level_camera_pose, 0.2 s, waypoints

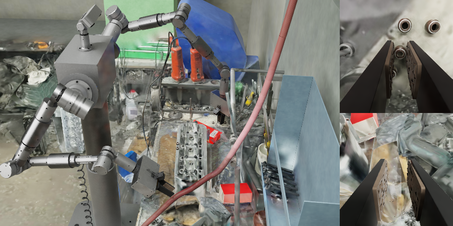R 1 1144 1128, 78 62 -6, -10 2 -99, 19. L 280 1279 1792, -1 100 0, -60 0 80, 12. Camera 1301, 0 56 83, 100 0 0
R500786532578562494490502401019 L570820698499600500440500580012

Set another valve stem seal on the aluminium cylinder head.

L570817698500600500440500580006
